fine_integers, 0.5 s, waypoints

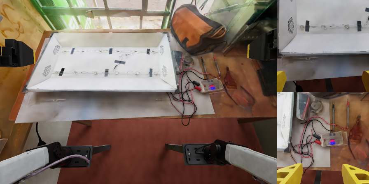R 275 -342 313, 46 2 -89, 2 -100 -1, 47. L 274 343 299, 43 -4 -90, -3 -100 2, 93. Camera 56 -3 563, 39 -1 -92, -1 -100 0
27478,-34194,31269,-30371,-226,-7389,4741,27422,34298,29861,30325,-383,6912,9310

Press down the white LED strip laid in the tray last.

27477,-34168,31264,-30375,-221,-7390,4814,26785,34556,31467,30507,-112,7617,9396
